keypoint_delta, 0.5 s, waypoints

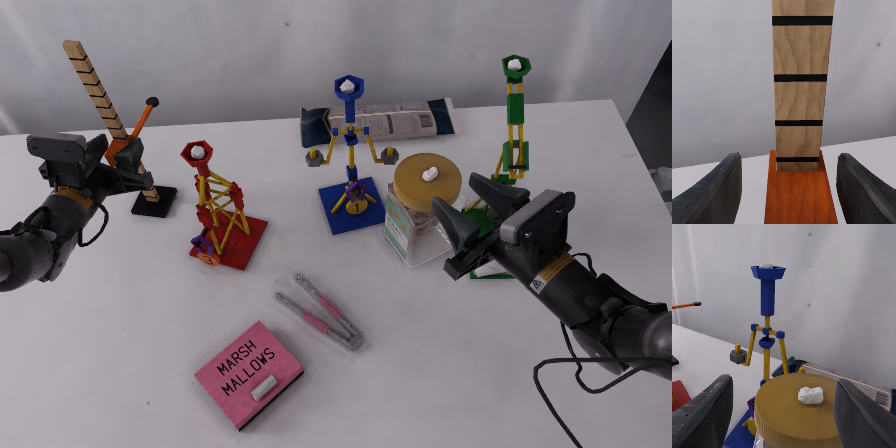R 127 497 388, -59 2 81, 81 0 59, 54. L -347 558 545, 17 16 97, 98 0 -17, 47. Camera 707, -3 82 58, 100 4 0

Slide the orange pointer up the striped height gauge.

R500500500496500497503500503 L502505500505502500496502501
